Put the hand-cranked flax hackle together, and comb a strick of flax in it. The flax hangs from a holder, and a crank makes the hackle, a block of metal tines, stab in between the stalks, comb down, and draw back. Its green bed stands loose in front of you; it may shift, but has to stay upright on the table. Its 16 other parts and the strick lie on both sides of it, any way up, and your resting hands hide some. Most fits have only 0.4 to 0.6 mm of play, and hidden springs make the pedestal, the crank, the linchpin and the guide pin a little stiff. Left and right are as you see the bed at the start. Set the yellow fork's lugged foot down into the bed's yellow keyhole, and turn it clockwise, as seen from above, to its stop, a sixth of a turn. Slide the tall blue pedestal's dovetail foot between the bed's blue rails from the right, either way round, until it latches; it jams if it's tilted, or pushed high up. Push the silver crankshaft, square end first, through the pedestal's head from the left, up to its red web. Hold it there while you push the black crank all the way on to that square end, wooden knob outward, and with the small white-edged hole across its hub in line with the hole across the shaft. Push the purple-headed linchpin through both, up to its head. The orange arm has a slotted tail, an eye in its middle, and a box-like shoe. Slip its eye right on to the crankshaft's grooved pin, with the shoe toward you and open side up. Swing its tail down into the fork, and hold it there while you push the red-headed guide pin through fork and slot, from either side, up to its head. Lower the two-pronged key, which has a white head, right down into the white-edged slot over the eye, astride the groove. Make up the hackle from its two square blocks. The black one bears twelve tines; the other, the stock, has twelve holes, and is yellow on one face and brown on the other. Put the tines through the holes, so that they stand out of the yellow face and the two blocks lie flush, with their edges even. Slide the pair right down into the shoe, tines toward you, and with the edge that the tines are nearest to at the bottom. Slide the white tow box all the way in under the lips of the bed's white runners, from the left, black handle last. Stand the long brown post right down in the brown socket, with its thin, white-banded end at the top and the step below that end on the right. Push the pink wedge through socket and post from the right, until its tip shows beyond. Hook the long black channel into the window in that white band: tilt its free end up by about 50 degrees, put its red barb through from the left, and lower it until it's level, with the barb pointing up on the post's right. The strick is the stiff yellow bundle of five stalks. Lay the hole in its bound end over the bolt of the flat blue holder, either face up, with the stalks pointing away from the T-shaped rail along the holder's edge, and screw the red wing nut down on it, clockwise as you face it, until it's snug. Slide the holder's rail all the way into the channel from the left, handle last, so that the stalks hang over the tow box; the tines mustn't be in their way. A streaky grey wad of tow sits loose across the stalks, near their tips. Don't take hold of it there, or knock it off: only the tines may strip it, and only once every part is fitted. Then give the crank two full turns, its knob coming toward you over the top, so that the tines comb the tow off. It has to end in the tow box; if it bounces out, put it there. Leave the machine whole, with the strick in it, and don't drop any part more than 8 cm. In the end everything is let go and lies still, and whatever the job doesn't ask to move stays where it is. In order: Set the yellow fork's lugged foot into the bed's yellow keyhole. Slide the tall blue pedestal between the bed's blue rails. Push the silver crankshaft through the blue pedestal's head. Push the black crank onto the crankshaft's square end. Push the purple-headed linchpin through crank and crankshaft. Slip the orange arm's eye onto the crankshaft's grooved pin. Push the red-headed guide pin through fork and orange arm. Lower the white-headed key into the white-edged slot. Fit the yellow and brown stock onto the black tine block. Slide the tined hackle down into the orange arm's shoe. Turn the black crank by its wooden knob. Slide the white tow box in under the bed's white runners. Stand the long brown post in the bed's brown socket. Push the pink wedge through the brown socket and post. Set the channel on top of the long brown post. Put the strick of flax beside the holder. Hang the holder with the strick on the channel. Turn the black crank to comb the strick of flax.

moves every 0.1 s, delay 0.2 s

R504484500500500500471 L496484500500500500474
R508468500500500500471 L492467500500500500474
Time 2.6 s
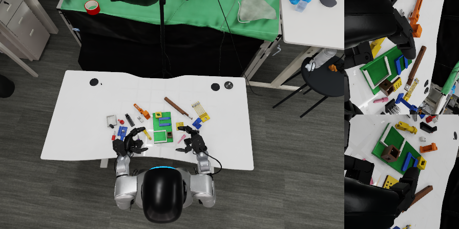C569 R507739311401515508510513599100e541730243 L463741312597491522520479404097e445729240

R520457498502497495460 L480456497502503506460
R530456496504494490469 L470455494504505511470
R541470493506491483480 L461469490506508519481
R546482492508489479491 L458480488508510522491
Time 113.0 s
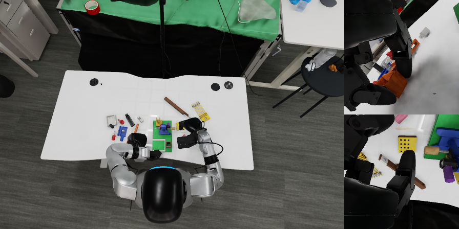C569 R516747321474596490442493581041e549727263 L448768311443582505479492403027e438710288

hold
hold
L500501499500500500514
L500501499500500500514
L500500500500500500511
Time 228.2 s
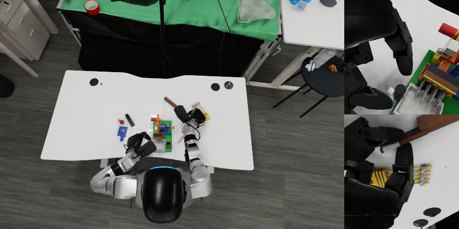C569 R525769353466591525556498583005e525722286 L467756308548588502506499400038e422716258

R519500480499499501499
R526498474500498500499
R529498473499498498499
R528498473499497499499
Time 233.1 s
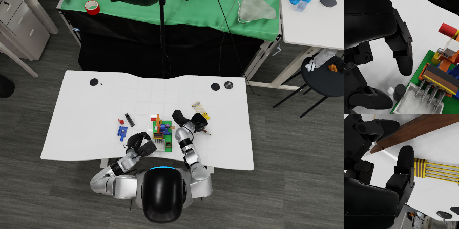C569 R532764338501600499559500581023e524724282 L467756308548588502506499400039e422716258

R499498501
hold
hold
hold
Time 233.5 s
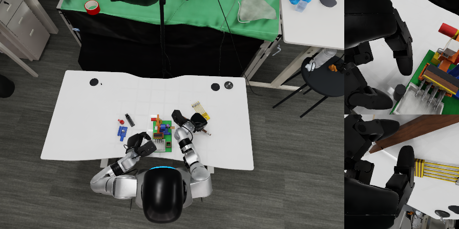C569 R531764338502600499558499581023e524724282 L467756308548588502506499400039e422716258

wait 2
R500508500500500501500
R500516500
R500521499
R500520499
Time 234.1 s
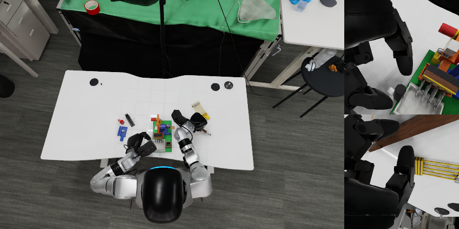C569 R532765339503600501558498581023e523724282 L467756308548588502506499400039e422716258

R500512500499500502475
R499506499499500502475
R499502499499500501485
R499502500500500501487
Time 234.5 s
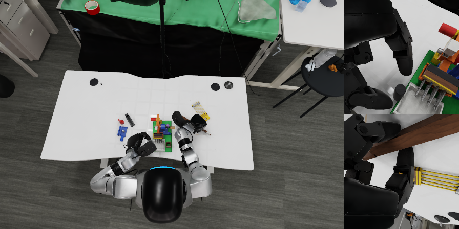C569 R532770339502600500558499581017e522724283 L467756308548588502506499400039e422716258

R499502499500500501487
R499502499500499501487
R498492499
R499483498
R500476498
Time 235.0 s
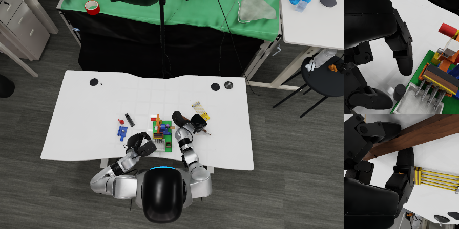C569 R531769339500600499558501582017e523724283 L467756308548588502506499400039e422716258

R501474499
R500484499
R501493499
R502498499
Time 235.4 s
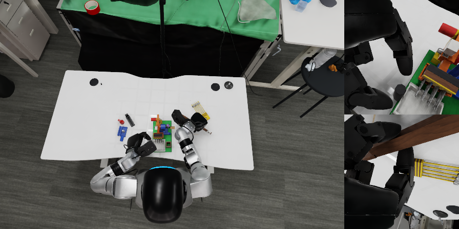C569 R531762338500600500557500582017e525725282 L467756308548588502506499400039e422716258

R503499499
R503499499
R503500499
R502500500
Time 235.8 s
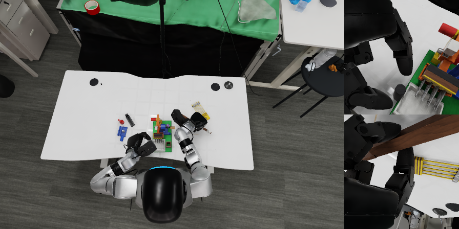C569 R531761338500600500557500582017e525725282 L467756308548588502506499400039e422716258

hold
hold
hold
hold
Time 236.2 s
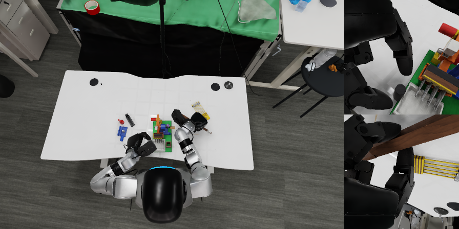C569 R531761338501600500557499582017e526725281 L467756308548588502506499400039e422715258

R500484494505493495490 L493483501500502499495
R499468489511485490490 L486466502500504499495
R495455487516477486490 L496455509500514493495
R488451487518474486490 L510453515500523488500
R489451485517474486490e531502478 L518454521501529485500
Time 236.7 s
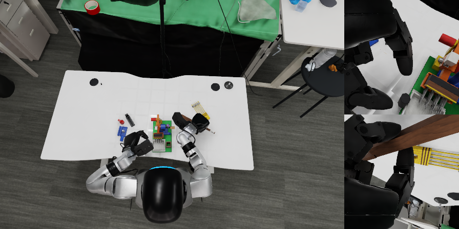C569 R533753335512599510545486588017e533727277 L463748309548588498499498400038e419710260

R491451483517475486490e530499478 L518456521500530485500
R494450484518476486490 L516457522500530486500
R495449485518476485490 L515457522500530486500
R494451484517476486490 L514457522500530485500
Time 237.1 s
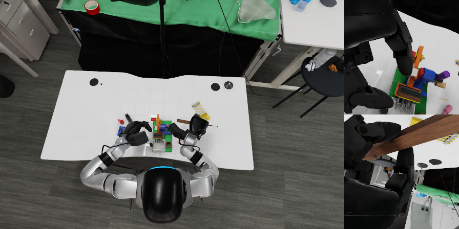C569 R531736330523591536511461591017e546726270 L470732316558579479463502407037e417704268

R495451483517476486490 L513456523500529485500
R496453483516476487490 L511457523500528486500
R496454483516476487490 L510458522500527487500
R496455483515476487490 L507464519500522488500
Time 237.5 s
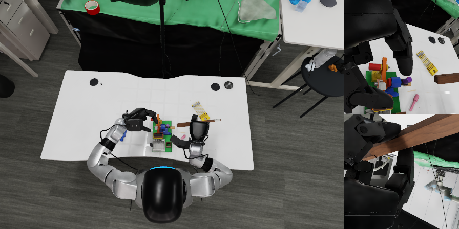C569 R530719324525575561476444579017e559718264 L477718324557569456431511428037e424702281

R496455483515476487490 L505469516500518489500
R492464485513476487490 L500480511500510492500
R489466488514474485490e483527450 L498487507501503495500
R484471490515472479490e496503477 L497491503501500497500
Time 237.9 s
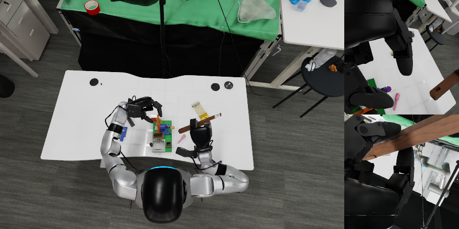C569 R529708318515563576447440560017e568709256 L480709329551563442417518447037e434700292

R478488489510472476490 L500490502502500497500
R475506491505474479490 L501490502502500497500
R476515494502475480490 L501490502502500497500
R476518495501476480490 L500492502
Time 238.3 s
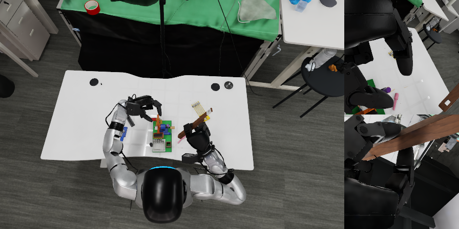C569 R521701315501547588417451527017e567710248 L480709329551563441417518447037e436700293

R476519494500476479490 L500495501
R477520494500477480490 L500498501
R477521494500477480490
R477522494500477479490
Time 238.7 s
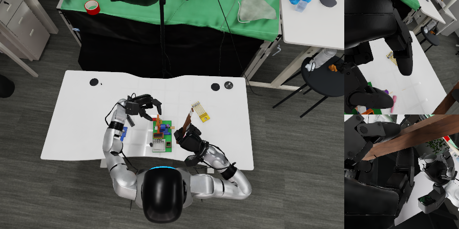C569 R511706313485544588403474496017e569705255 L480707330553562442418520447037e436699293

R478523494499477479490
R478524494498478478490
R478524495498478478490
R478527505498482482490
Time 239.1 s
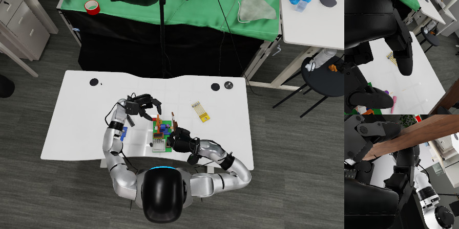C569 R502712311470545584406501466017e568704267 L480707330553563442418521447037e436699293

R480531514497487486490
R486528521496494492490
R492523524497499496490
R499513517498502499490
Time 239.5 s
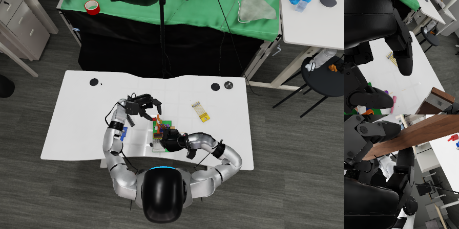C569 R492720313462551577417518447017e562706279 L480707330553563442418521447037e436699293

R502504510499503500490
R502497505
R502496504499502502490
R501495504499502502490
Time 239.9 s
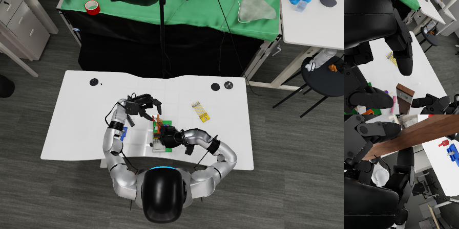C569 R492725316464553577417520448017e559707282 L480707330553563442418521447037e436699293

R501495504499502502490
R501495503
R500496502
R500498501
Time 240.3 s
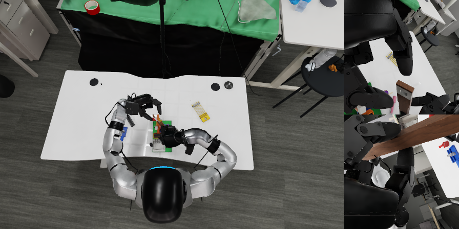C569 R492724317464553577416518449017e559707282 L480707330553563442418521447037e436699293

hold
hold
hold
L505504495501500501500
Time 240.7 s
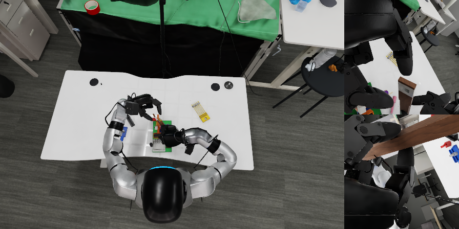C569 R492724317464553577416518449017e559707282 L480707330553563442418521447037e436699293

L510508491502501502500
L512512488502501503500
L511512489501500504500
L508510491501500503500
L506509493
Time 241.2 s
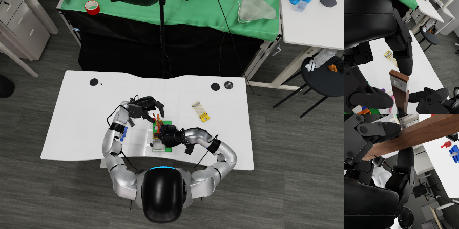C569 R492724317464553577416518449017e559707282 L483710327551565443417521449037e435701292

L504509495
L503508496
L503507496
L504508495
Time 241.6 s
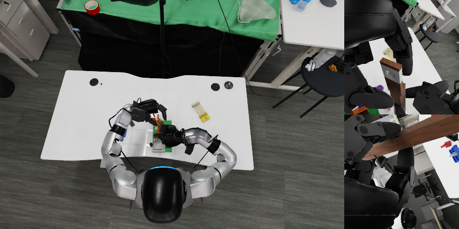C569 R492724317464553577416518449017e559707282 L486712325550566443416520450037e434702290

L503508495
L501506497500499502465
L500504499500499502465
L499503500500499501478
